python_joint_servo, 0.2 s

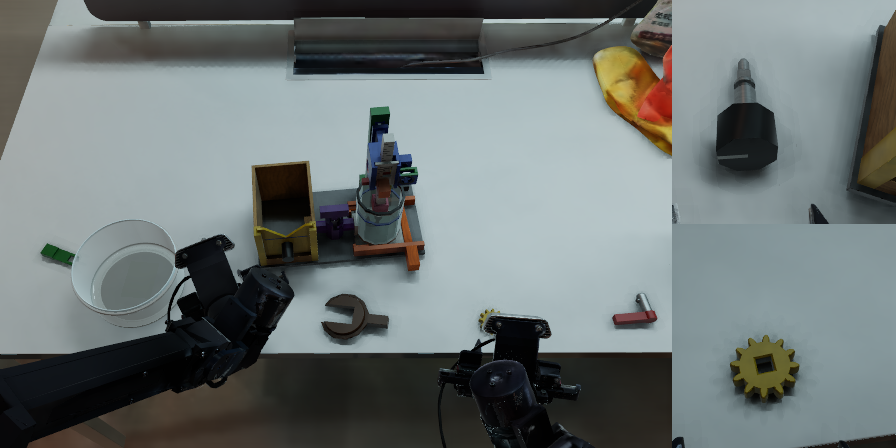R joints 35 66 19 4 33 27, 283 -210 53, 80 -7 -59, -8 -100 0, 55. L joints -37 94 47 -8 -44 -53, 356 184 65, 73 30 -62, 46 -88 11, 46. Camera -4 -5 852, 51 4 -86, 6 -100 0
right.servo_j([0.619, 1.150, 0.340, 0.073, 0.583, 0.476])
right.gripper.move(0.055)
left.servo_j([-0.653, 1.635, 0.816, -0.142, -0.767, -0.925])
left.gripper.move(0.046)

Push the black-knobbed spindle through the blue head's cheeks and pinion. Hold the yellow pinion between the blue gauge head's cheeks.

right.gripper.move(0.056)
left.servo_j([-0.655, 1.636, 0.820, -0.151, -0.772, -0.925])
